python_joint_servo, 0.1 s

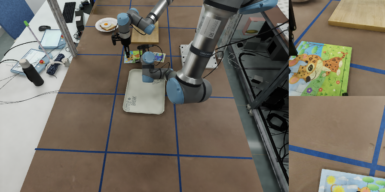R joints 33 -24 52 -78 112 53, 549 40 47, 0 0 -100, 22 -98 0, 39. L joints -27 -120 -70 -169 -106 -10, 432 76 19, 18 -67 -72, -97 -25 -1, 0. Camera 375 1115 984, 3 -59 -81, -100 -3 -1
right.servo_j([0.581, -0.420, 0.914, -1.369, 1.963, 0.925])
right.gripper.move(0.039)
left.servo_j([-0.477, -2.090, -1.224, -2.951, -1.849, -0.177])
left.gripper.move(0.000)

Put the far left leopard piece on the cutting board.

right.servo_j([0.608, -0.668, 1.245, -1.460, 1.980, 0.964])
right.gripper.move(0.025)
left.servo_j([-0.477, -2.087, -1.225, -2.946, -1.851, -0.177])
